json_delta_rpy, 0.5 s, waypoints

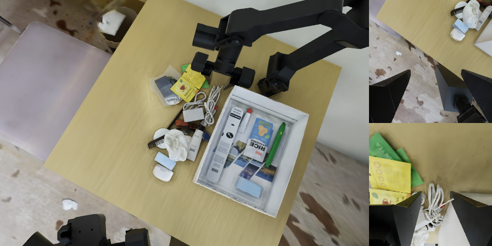R 165 -253 44, -2 28 -96, -100 -8 -1, 47. L 235 239 223, 13 -20 -97, -83 -56 0, 86. Camera 140 68 774, 9 -21 -97, -91 -41 0

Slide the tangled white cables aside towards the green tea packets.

{"right": {"position": {"x": -0.2, "y": 8.7, "z": -26.9}, "rotation": {"roll": 0.1, "pitch": 0.5, "yaw": 0.1}, "grip": 0.45}, "left": {"position": {"x": 0.0, "y": 0.0, "z": 0.1}}}
